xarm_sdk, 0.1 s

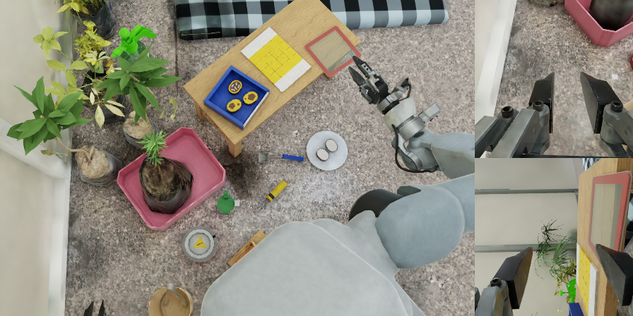R 314 -574 300, 100 -9 -3, -4 -3 -100, 60. L 271 314 250, 58 -40 -71, -58 -82 0, 23. Camera 96 18 1436, 19 -16 -97, -65 -76 0
right.set_servo_cartesian([313.8, -573.5, 300.5, -91.9, -2.1, -95.2])
right.set_gripper_position(507)
left.set_servo_cartesian([271.0, 314.2, 250.3, -179.6, -45.0, -35.5])
left.set_gripper_position(194)

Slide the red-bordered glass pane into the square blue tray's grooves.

right.set_servo_cartesian([308.0, -577.5, 276.8, -90.6, -1.0, -96.3])
right.set_gripper_position(501)
left.set_servo_cartesian([271.0, 314.2, 250.3, -179.7, -45.0, -35.5])
left.set_gripper_position(199)
